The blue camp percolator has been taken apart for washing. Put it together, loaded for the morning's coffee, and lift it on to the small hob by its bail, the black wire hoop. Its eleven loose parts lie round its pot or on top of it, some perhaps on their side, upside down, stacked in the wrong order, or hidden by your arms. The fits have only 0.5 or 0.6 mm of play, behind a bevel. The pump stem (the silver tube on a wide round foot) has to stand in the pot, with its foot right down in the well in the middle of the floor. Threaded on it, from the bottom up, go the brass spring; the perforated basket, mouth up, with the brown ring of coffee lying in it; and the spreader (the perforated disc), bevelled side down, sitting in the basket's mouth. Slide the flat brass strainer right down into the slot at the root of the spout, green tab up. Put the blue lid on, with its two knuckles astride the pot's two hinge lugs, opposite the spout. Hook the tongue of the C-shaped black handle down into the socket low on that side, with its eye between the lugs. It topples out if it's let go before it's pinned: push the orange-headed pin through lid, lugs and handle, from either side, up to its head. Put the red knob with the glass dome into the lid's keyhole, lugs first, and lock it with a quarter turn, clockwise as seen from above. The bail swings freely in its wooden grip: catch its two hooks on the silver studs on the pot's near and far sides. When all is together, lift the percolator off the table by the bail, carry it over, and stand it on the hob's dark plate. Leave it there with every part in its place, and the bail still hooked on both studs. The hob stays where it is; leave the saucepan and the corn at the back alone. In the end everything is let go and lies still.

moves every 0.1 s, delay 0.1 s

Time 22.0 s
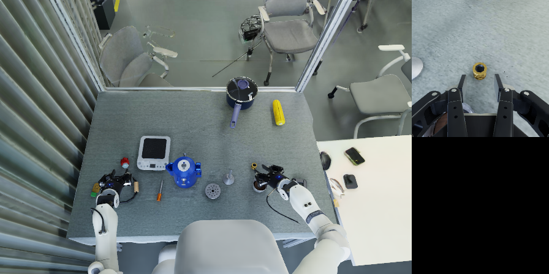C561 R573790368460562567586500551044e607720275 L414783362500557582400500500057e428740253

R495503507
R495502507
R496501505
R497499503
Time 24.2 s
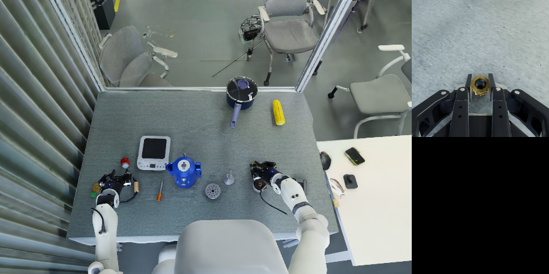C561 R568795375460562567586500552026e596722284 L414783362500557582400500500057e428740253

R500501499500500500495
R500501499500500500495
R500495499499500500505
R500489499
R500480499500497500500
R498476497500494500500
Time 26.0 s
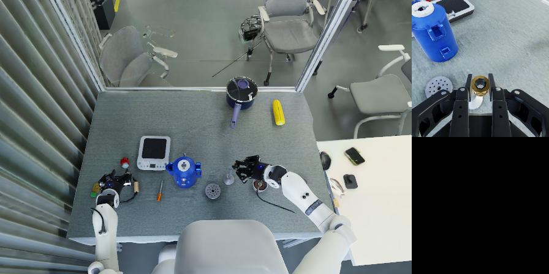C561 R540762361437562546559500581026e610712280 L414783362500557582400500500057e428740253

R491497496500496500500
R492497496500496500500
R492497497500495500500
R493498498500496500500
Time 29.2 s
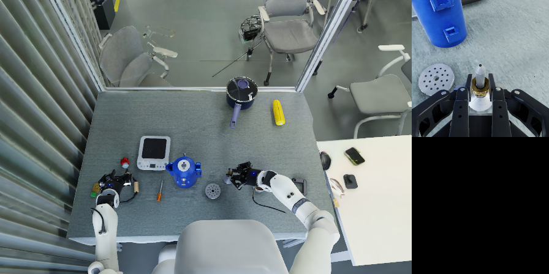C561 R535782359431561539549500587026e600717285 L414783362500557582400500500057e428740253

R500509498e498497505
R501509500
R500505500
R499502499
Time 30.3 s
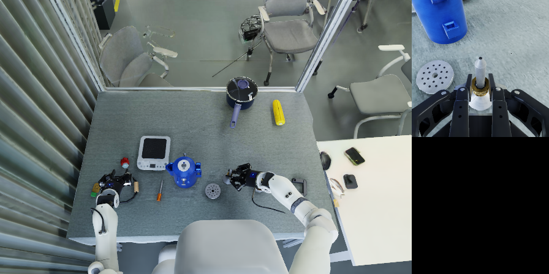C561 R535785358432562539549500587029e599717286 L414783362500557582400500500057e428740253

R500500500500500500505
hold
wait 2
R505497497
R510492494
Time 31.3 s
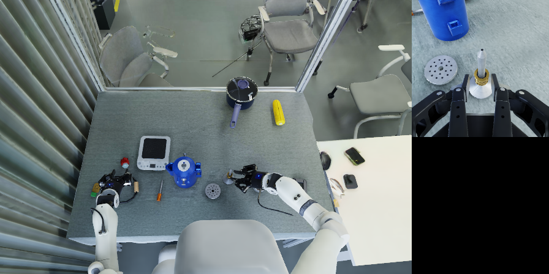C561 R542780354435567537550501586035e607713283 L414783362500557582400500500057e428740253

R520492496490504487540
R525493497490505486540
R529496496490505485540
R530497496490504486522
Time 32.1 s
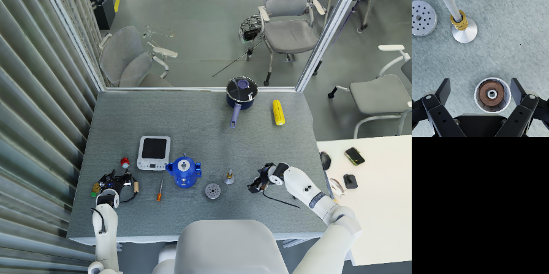C561 R566781349475595517563503578087e611705286 L414783362500557582400500500057e428740253

R513503500494503492500
R509505500494503492500
R511508500492503490500
R506506501494502493500
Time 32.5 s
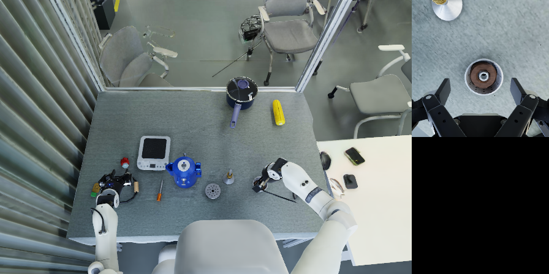C561 R572784348490599507567501574087e607704290 L414783362500557582400500500057e428740253

R503505501495502493500
R503507500494503492500
R500505501496502495500
R498504501
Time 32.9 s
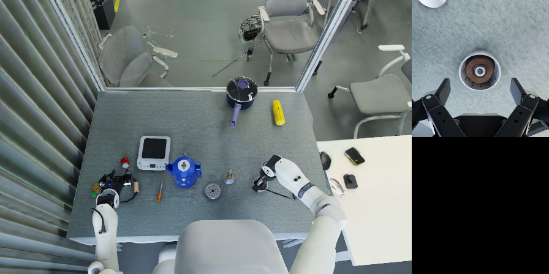C561 R574787348500600500569500572087e602705293 L414783362500557582400500500057e428740253

R499505501
R499507501499500499500
R499508500
R498506500
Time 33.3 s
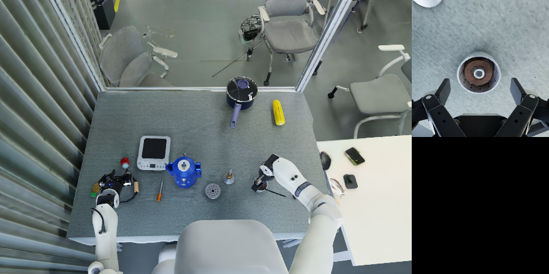C561 R574789349501600499570500572087e600706294 L414783362500557582400500500057e428740253

R499503500
hold
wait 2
R500506499
R500511499
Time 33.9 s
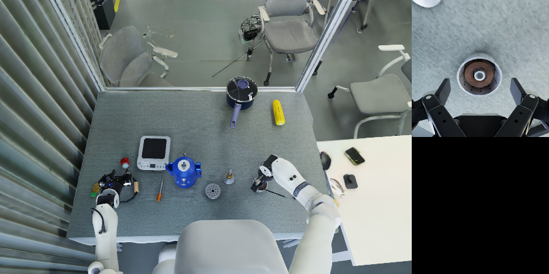C561 R573790349501600499569500572087e598707295 L414783362500557582400500500057e428740253

R499514499
R499515499
R499512499
R500509499
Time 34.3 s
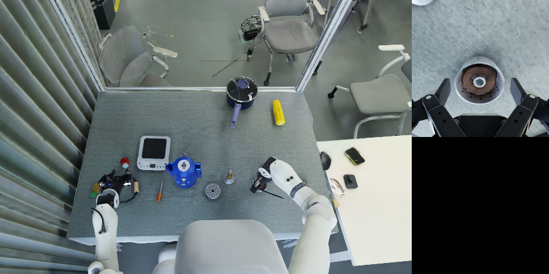C561 R573796348501600499569500572087e596709295 L414783362500557582400500500057e428740253

R500504500500500500478
R500502500500500500478
R499500500500500500485
R499500500500500500494
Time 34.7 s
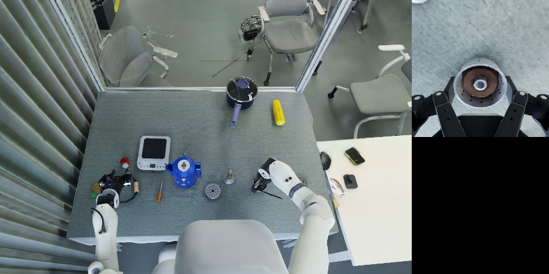C561 R573797348501600499569500572072e596709295 L414783362500557582400500500057e428740253

R500500500500500500494
R500500500500500500494
R500494500500500500504
R500488500
R499476501501504500500
R498467504501507500500
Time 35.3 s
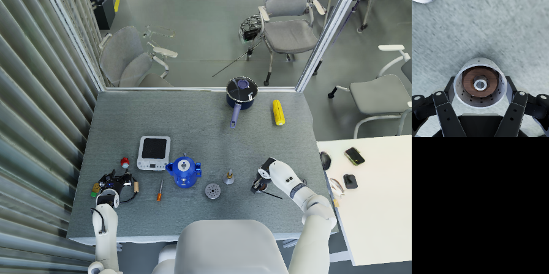C561 R573793348502600498571500571072e597708295 L414783362500557582400500500057e428740253

R490459506501508501500
R484455508501510501500
R474453510501510501500
R469454512501511500500
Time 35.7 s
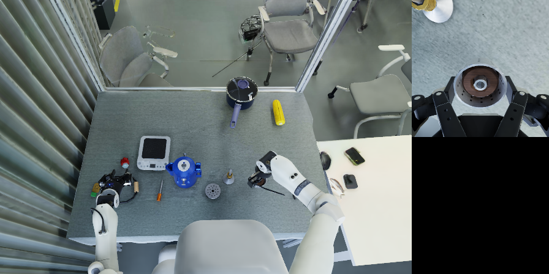C561 R567777349501600498580500560072e599703296 L414783362500557582400500500057e428740253

R461457513501510501500
R457460514501510501500
R459470513501510501500
R465479511501509501500
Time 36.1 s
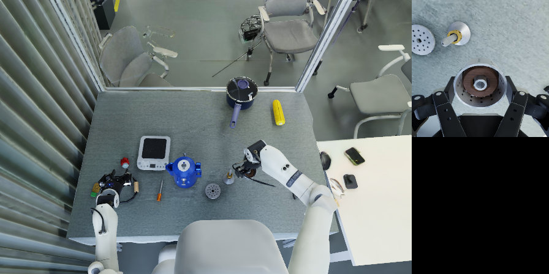C561 R551763354501600499588500547072e593699302 L414783362500557582400500500057e428740253

R473486508500507500500e481483515
R481489506500505500500e487481512
R487494507501505499500
R487500506501506500500
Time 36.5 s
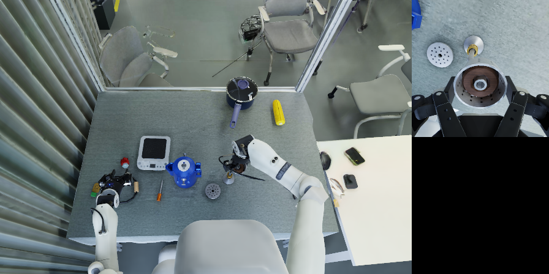C561 R543759356501600498592500538072e586695307 L414783362500557582400500500057e428740253

R487503504501506501500
R490502503500505501500
R494501502e494490505
R496502501500502500500e496489505
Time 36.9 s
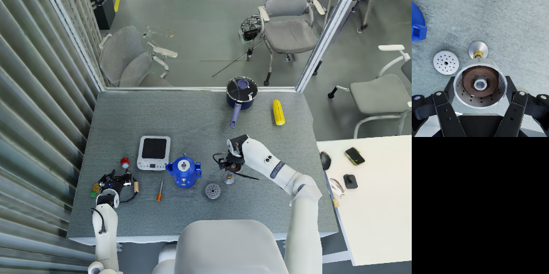C561 R538761356499600497595502532072e582695308 L414783362500557582400500500057e428740253

R500502504501503499500
R498505502
R498506501500503500500
R498505500
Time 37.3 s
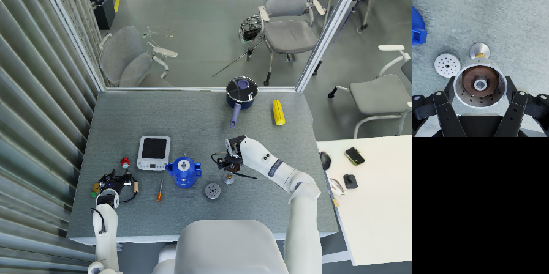C561 R538763357500600499596500528072e581693309 L414783362500557582400500500057e428740253

R499502500
Re501495501
Re501495501
R501497502
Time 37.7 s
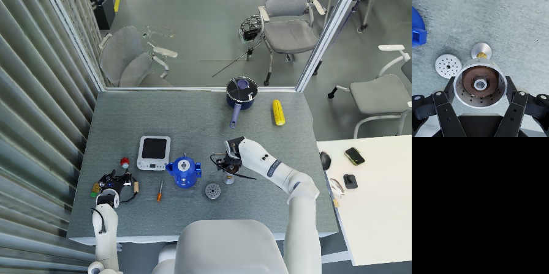C561 R537764357500600498596500528072e580694309 L414783362500557582400500500057e428740253

R501498502
hold
hold
hold
hold
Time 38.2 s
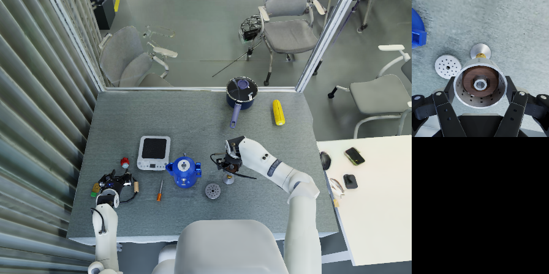C561 R538764357500600498596500528072e580693309 L414783362500557582400500500057e428740253

hold
hold
R501503501
R501507501499500500500
R500509499
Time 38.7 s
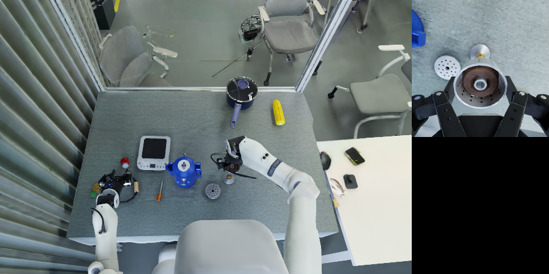C561 R539764358500600498596500527072e580693309 L414783362500557582400500500057e428740253

R498510498
R498510498
R499511498
R499516498
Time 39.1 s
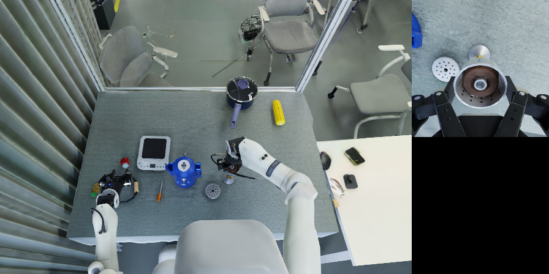C561 R538768358500600498596501527072e578695309 L414783362500557582400500500057e428740253

R499520499e492507500
R498515498e493503500
R499512498
R499512499
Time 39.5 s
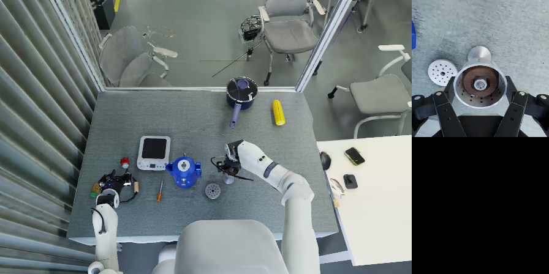C561 R538773358500600498596500527072e576697309 L414783362500557582400500500057e428740253

R499514498
R498512498
R499510498
R499507498
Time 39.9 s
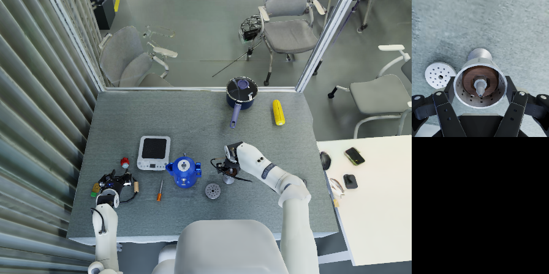C561 R538778358500600498596501527072e575699308 L414783362500557582400500500057e428740253

R499507499
R499508499
R499510498
R499507498
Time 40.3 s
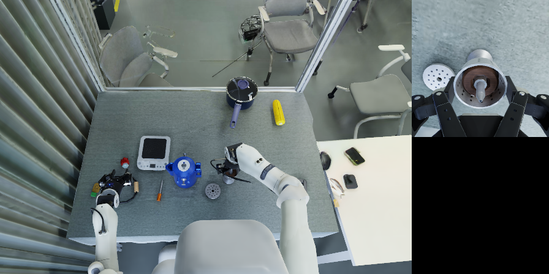C561 R538780358500600498596501527072e574700308 L414783362500557582400500500057e428740253

R499504499
R499502499
R499501499
R499501499
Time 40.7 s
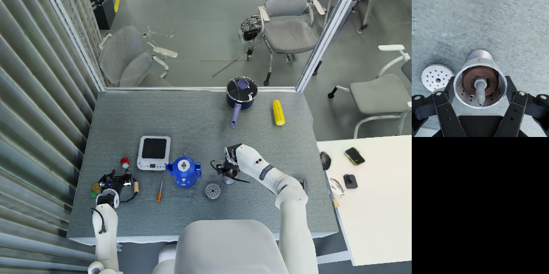C561 R538781358500600498596500527072e573701308 L414783362500557582400500500057e428740253

hold
R499501499
hold
hold
R499501499500500500514
R499501499500500500507
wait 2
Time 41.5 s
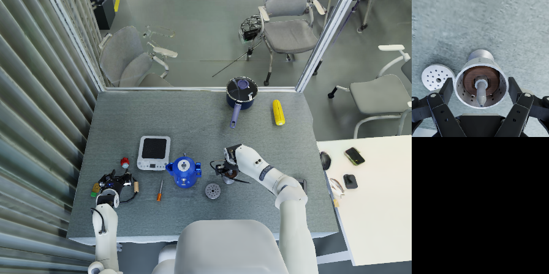C561 R538781357500600498596500528079e573701308 L414783362500557582400500500057e428740253

hold
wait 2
R500493500
R500486500
R502474502
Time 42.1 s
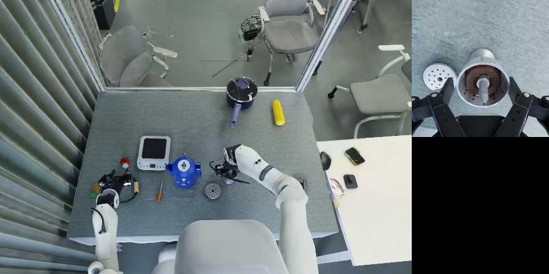C561 R538779357500600498596500528079e575699308 L414783362500557582400500500057e428740253

R502467502502500501500
R500464500508498504500
R499464497513496506500
R497472491516496507510
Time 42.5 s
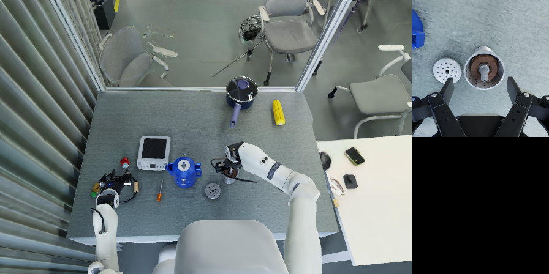C561 R537766356496600507595502531079e584695307 L414783362500557582400500500057e428740253

R493480485518496507510
R491496478517495507507
R489506474516495508500
R488517473515495508500e519531474
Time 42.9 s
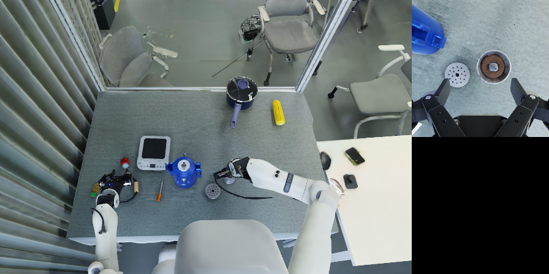C561 R532762350484593533592503538088e596698300 L414783362500557582400500500057e428740253

R488523474515496507500e513536473
R492521479508498504500
R493523482507497504500
R491526486512497505500
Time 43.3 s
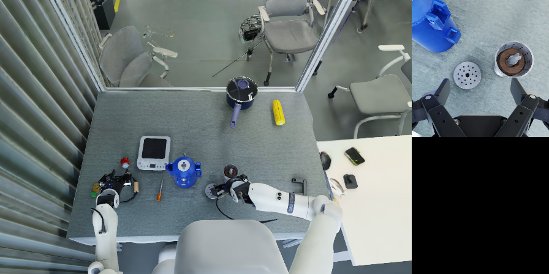C561 R527768344474583549590502544088e601708292 L414783362500557582400500500057e428740253

R493530482508497504500
R492531486508497504500
R492532492510497505500e495531472
R493534489508497504500e494531471
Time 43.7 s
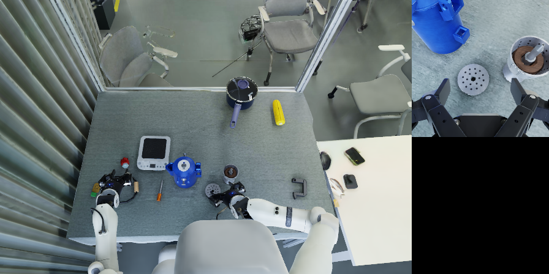C561 R523779339466572560587501549088e600718284 L414783362500557582400500500057e428740253

R496529492506499503500
R496522497506499503500
R497517500505499502500
R498514500503499502500
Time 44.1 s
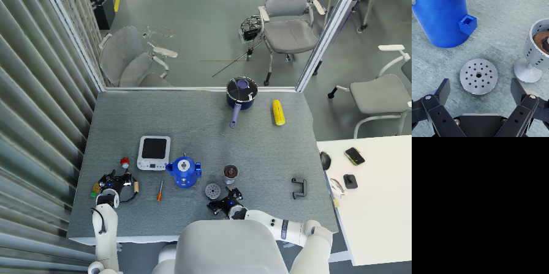C561 R521788338462565566586500550088e598725277 L414783362500557582400500500057e428740253

R499509501502499501500
R499507503
R498506504
R497506504501500501500
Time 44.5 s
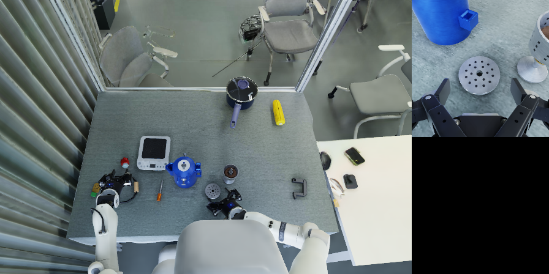C561 R521791339460563567586500551088e596727276 L414783362500557582400500500057e428740253

R498505505
R498506504
R499503503
hold
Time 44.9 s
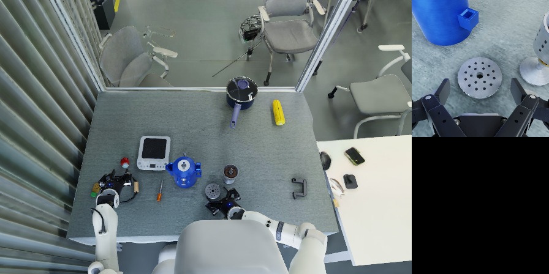C561 R520793340460562567586500551088e594728276 L414783362500557582400500500057e428740253

hold
hold
R498503505
R496506508
R494507510
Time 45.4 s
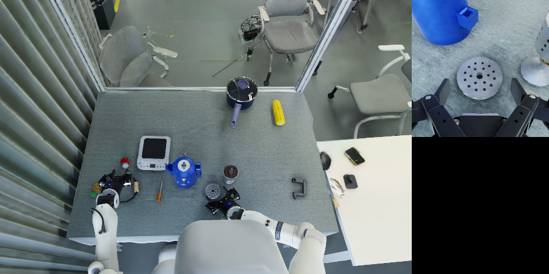C561 R519795341460562567586500551088e593729277 L414783362500557582400500500057e428740253

R494508512
R495506510
R496503507
R498501504501500500481
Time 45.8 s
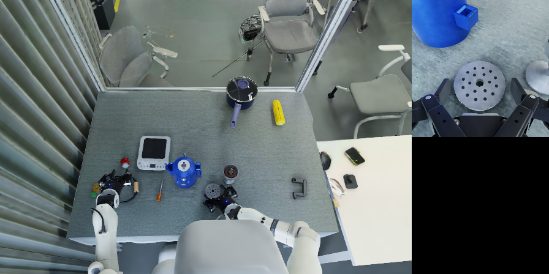C561 R517798344460562567586500551088e589730278 L414783362500557582400500500057e428740253

R499500502501500500481
R500499501500500500486
hold
hold
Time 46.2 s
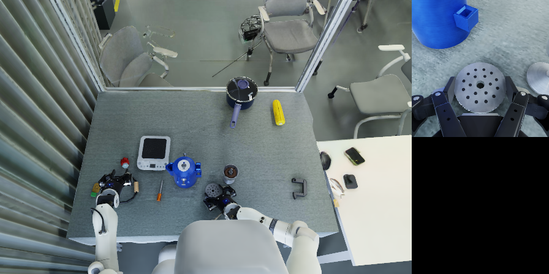C561 R517798345460562567586500551073e589730278 L414783362500557582400500500057e428740253

hold
R500493501500500500506
R500487501
R502479493501498500500
R503475485501495500500
R507467479500492500500
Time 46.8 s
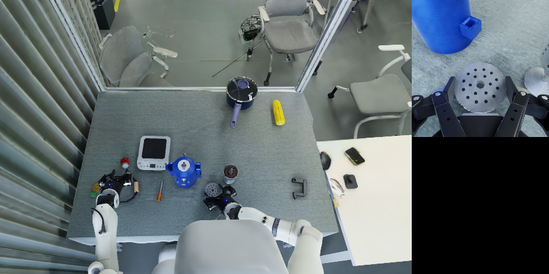C561 R516790341457562566584500554073e594726278 L414783362500557582400500500057e428740253

R511459479500490499500
R519453489501489499500
R523450497501487500500e540465496
R529452512501487500500e536463497
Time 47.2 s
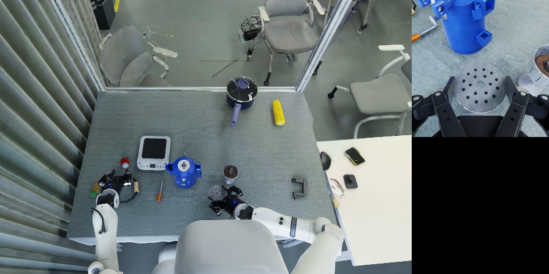C561 R521772335446562557573501568073e607716279 L414783362500557582400500500057e428740253

R532457523501487500500
R529471532502488499500
R523484536502491499500
R517491532501492500500
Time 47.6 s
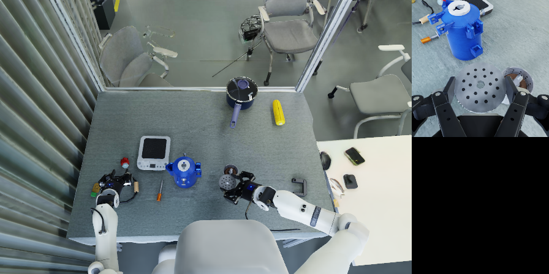C561 R531761345437562546559501580073e616704280 L414783362500557582400500500057e428740253

R510493520501496500500
R505499517501497500500
R501504516500496500500
R502505517500497500500
